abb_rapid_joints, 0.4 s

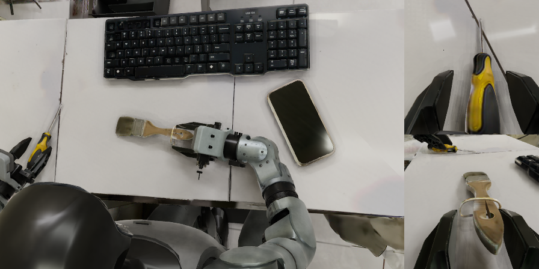R joints -22 -13 32 37 10 -34 53, 189 43 29, 13 98 -15, 99 -14 -5, 37. L joints 12 57 -7 52 -62 -35 -59, 156 370 22, 80 -30 -52, -34 -94 1, 50. Camera 146 -200 848, 6 23 -97, 5 -97 -23
T_ROB_R: MoveAbsJ [-22.3,-12.9,32.3,36.7,10.5,-34.1,53.5], vmax, fine, tool0;
T_ROB_R: g_MoveTo 36.7;
T_ROB_L: MoveAbsJ [11.7,57.3,-7.5,51.6,-61.7,-35.1,-59.1], vmax, fine, tool0;
T_ROB_L: g_MoveTo 50.1;

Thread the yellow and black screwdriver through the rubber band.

T_ROB_R: g_MoveTo 33.0;
T_ROB_L: MoveAbsJ [8.8,56.1,-8.4,55.3,-60.3,-35.9,-60.8], vmax, fine, tool0;
T_ROB_L: g_MoveTo 11.9;
